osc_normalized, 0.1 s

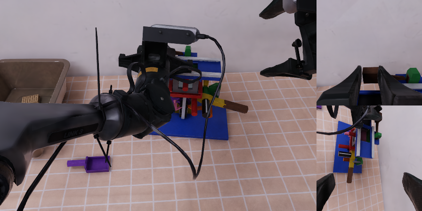R 402 -167 283, 49 49 -72, 85 -8 52, 100. L 499 25 211, 98 -7 -17, -9 -99 -8, 25. Camera 14 18 543, 68 2 -73, -1 -100 -3

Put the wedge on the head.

[0.000, 0.000, 0.000, 0.000, 0.000, 0.000, -1.00, -0.001, -0.010, -0.001, 0.000, 0.000, 0.000, 0.73]
